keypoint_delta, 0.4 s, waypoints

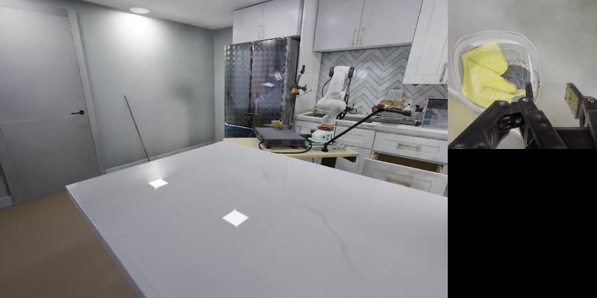R 1319 452 2429, 9 99 8, -99 8 10, 40. Camera 404, 0 31 95, 100 0 0

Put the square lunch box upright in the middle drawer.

R523513521506499507497501503
